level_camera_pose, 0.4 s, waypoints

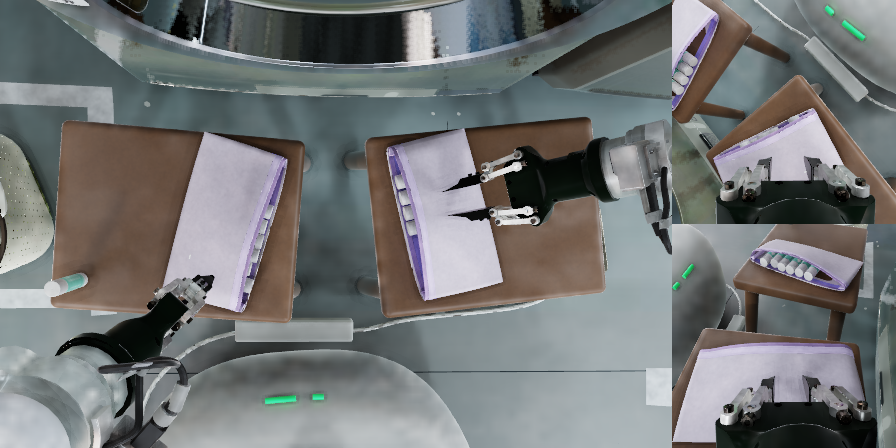R 194 668 8, -68 71 -18, -25 0 97, 30. L -115 592 -93, 25 94 22, -63 33 -70, 36. Camera 956, 6 100 -3, 100 -6 0
R549667252432571482475500597030 L471648227525594522437533430036

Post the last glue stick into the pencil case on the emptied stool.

L449646221504593536413521455036
